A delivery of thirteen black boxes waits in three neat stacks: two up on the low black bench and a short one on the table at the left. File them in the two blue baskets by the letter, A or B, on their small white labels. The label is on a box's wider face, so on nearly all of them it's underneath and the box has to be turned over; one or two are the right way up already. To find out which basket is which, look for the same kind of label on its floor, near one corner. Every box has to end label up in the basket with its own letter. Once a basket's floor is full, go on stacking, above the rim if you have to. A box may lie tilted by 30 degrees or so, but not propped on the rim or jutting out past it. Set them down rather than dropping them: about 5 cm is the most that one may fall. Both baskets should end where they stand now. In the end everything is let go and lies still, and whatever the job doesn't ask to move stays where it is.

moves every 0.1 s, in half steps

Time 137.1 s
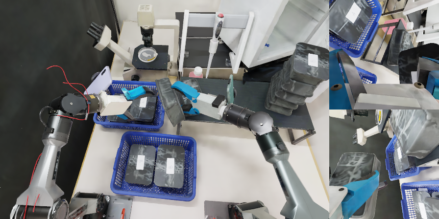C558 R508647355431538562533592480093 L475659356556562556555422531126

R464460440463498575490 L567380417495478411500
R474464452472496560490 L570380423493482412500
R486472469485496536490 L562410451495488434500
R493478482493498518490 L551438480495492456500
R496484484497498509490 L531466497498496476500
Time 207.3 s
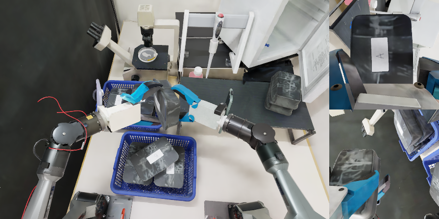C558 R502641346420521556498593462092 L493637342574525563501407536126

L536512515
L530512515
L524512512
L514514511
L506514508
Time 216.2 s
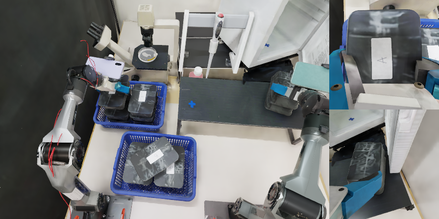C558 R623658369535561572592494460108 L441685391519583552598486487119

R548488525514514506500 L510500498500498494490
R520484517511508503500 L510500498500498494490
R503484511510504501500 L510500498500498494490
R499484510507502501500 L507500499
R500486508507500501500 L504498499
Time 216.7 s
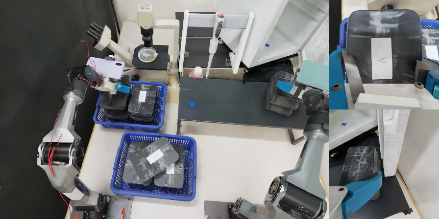C558 R629658371538559572589498455108 L442685391520583552598484487119

R499488507
R499490507
R499492504
R499496501
hold
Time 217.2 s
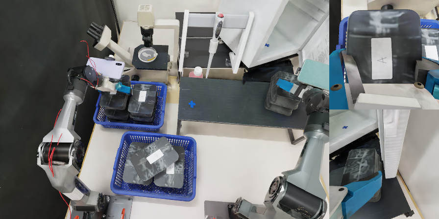C558 R629657372537557573589500455108 L442685391521583552598483488119

hold
hold
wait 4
R507510515497494500500 L497512500494500500490
R516518532496488501500 L497522500492500500490
R523530548496482501500 L496534501486500500490
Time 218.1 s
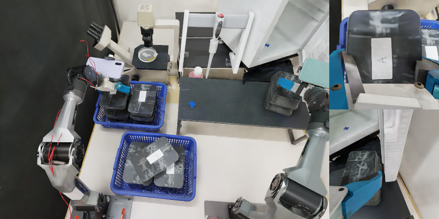C558 R630657374536557574590500457108 L442685391521583552598483488119

R522542555494482503500 L496544499482500502490
R517548551493484504500 L497542497483502503490
R515546548496488504500 L496536496486502503490
R509538534497492503500 L494524497490502502490
R506528525 L494516497493500501490
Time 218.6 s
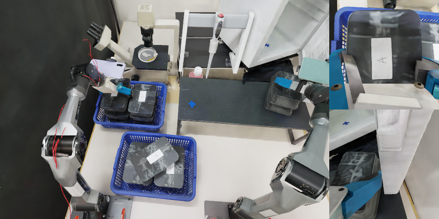C558 R634666384527559576594501466108 L442691391521587545598482490119

R506514517 L494510497
R504506510 L497508497
R501502507 L497510497
R500502506 L496510496
R500502506 L496510496
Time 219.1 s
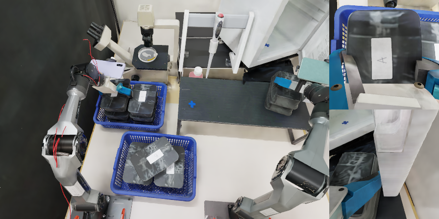C558 R634667385527559576594500467108 L442692391521587544598482490119

R500502506 L497506497
R500502503
hold
hold
hold
hold
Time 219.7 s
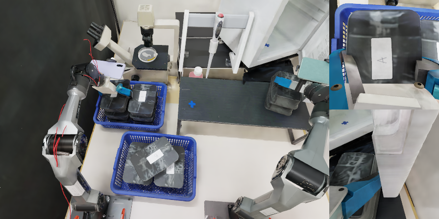C558 R635667386527559576594500467108 L441693391520588543598482490119

R499502501499500501470 L500500500500502500514
R499502501499500501470 L500500500500502500509
R497502500499500501483 L500500500501500501507
R497510497497498500490
R496512496496498501492
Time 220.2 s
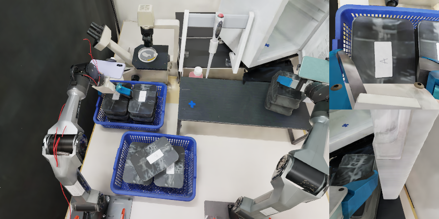C558 R635665387527558577594501466087 L441692391520588543598482490127

R496510496496500501492
R497510497496500501492
R497510497
R497510497
R497508497
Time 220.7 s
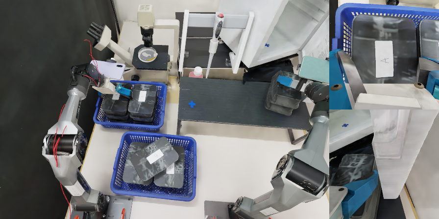C558 R635665387527558577594501466087 L441693391520588543598483490127

R497508497
R500508497
R500506497
R500506497
R499506499
R499506499
R500506497
R500506497
R499504499
R499504499
R499504499
R500504497
R501504499
hold
hold
R499504499
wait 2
R499492499 L500494500
R497480500 L500488500504502499500
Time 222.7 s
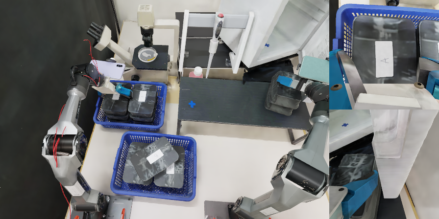C558 R635665386527559576594501466087 L441692391520588544598483490127

R457452492506498508490 L493460493511498497500
R421428487510500518490 L483434486517494494500
R375422484516502532490 L462420471517482489500
R347414485523504539490 L439418457515474484500
R340414483527506544490 L433426440513466479500
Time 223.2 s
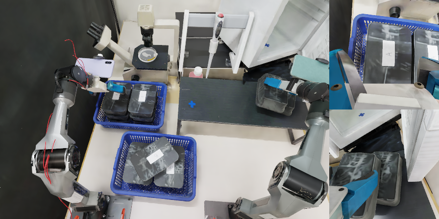C558 R614664380514566574594514469086 L434679385519582555598479498127

R337416483529508548490 L436432426511462474500
R337422478527508552490 L468438418508462466500
R337426475526508553490 L496442415508462457500
R338430468525506558490 L549448427505470449500
R338432465522506561490 L587454440504478445500
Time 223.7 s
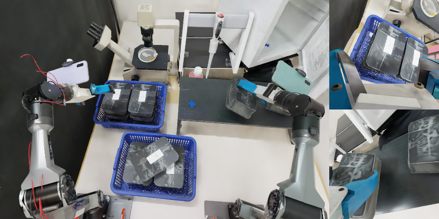C558 R584661372496566575586540469086 L429666371520573565589459519127

R338428462518504565490 L613458451501486445500
R341426462515502571490 L624462456498492445500
R340418466512498576490 L627460456497494443500
R338412470511494578490 L624458454497494443500
R339408473508492581490 L615450448495492439500
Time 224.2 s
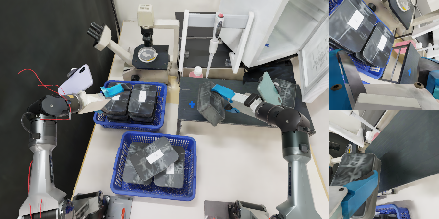C558 R551658361467560573564571470086 L452658361539562568567430526127

R343406472504490582490 L608444447494492438500
R350406468499490583490 L603438447492492436500
R354406463495490585490 L601436445491494435500
R364408459491492584490 L601434445491496435500
R375408462487494582490 L601434445489500434500
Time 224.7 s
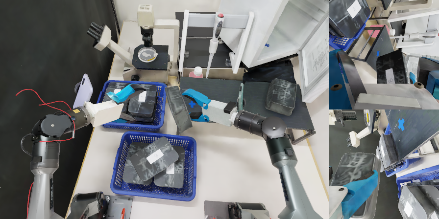C558 R514652349428539557524591467086 L474646348559544568528410533127

R409412475489500568490 L594440455488502441500
R438418489492504554490 L587448465488502446500
R475430506498510534490 L563462481491500463500
R499440518500514523490 L542474497494498477500
R513448524503516517490 L521484504497498489500
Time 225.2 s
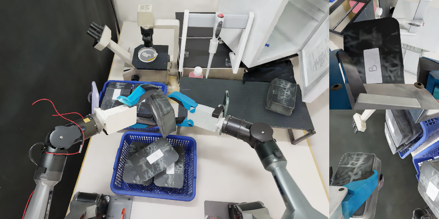C558 R501647343418527550506592461086 L489639342570530565505407538127

R516452524503514514490 L509492506499498493500
R514452522503514514490 L503496506
R514450522503514514490 L501498504
R514456520503512511490 L503496503
R509468511503508508490 L503494503
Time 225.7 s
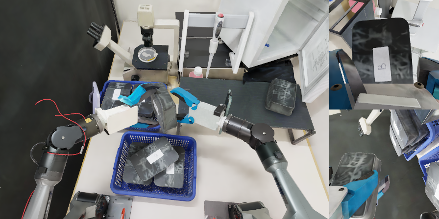C558 R502643345420522555499592461086 L489639342569530565504408538127

R503480506501504504490 L503494503
R503488503 L501494501
R500494500 L501496501
hold
hold
